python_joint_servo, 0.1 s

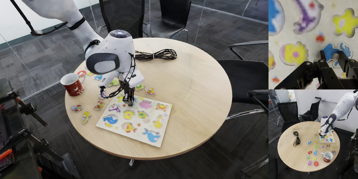R joints 3 64 -11 -99 23 160 28, 586 -103 20, -3 -1 -100, 80 60 -3, 30. Camera 341 -493 589, 39 56 -73, 75 -65 -9
arm.servo_j([0.047, 1.120, -0.185, -1.723, 0.401, 2.792, 0.494])
arm.gripper.move(0.030)

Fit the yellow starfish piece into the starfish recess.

arm.servo_j([0.066, 1.040, -0.204, -1.777, 0.392, 2.769, 0.500])
